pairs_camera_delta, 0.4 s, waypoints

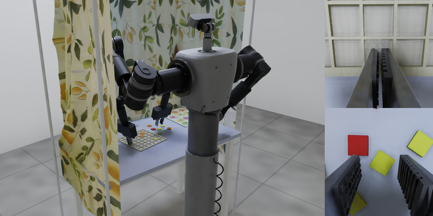R -22 102 2130, -20 79 58, 77 -24 59, 34. L -197 208 1924, 17 85 50, 72 24 -65, 3. Camera 875, 0 -94 -34

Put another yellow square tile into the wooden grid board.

R: position x=+10 y=-10 z=+50 rotation rx=-2.8 ry=+23.6 rz=+8.9 grip=-1 | L: position x=+0 y=+0 z=+0 rotation rx=+0.0 ry=+0.1 rz=+0.1 grip=-2
